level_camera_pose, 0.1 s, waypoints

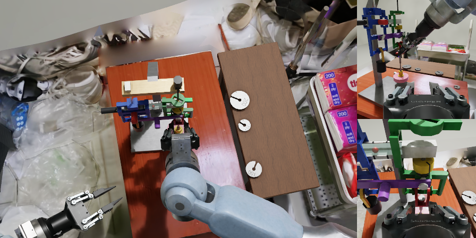R 0 1191 362, -4 70 71, 100 -1 6, 26. L -156 1188 177, 82 26 51, 53 0 -85, 32. Camera 1352, 0 95 30, 100 0 0
R500798341496570571600499506026 L461797294582526551553500415032

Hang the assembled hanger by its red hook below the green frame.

R500798341496570571600499506040
